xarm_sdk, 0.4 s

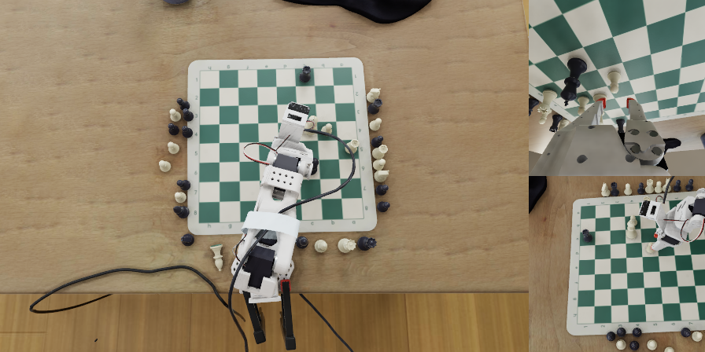R 185 -58 64, 40 -14 -90, 36 93 2, 24. Camera 1 0 715, 20 -2 -98, -7 -100 1
arm.set_servo_cartesian([184.9, -58.5, 63.8, 178.8, 25.3, 158.1])
arm.set_gripper_position(179)

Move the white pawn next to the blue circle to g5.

arm.set_servo_cartesian([193.9, -60.6, 40.8, 178.6, 26.0, 157.6])
arm.set_gripper_position(176)
